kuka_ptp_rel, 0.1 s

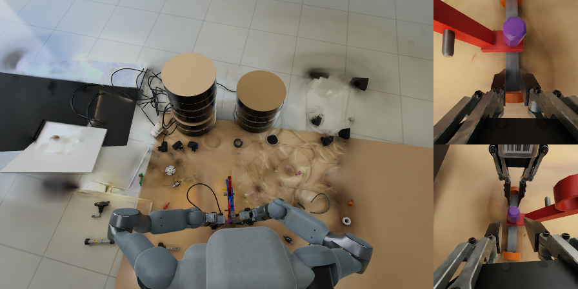R joints -56 43 -26 93 -3 -4 -42, 221 -56 85, -6 65 -76, 99 11 2, 33. L joints 24 -52 78 -87 -27 16 9, 222 13 17, 0 -51 -86, -100 0 0, 18. Camera 66 52 1517, 40 -2 -92, -5 -100 0

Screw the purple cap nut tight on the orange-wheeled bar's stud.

R: PTP_REL {A1 -0.27, A2 0.48, A3 0.27, A4 -0.36, A5 -0.57, A6 0.05, A7 -0.10}
R: GRIP(34.2)
L: GRIP(0.0)
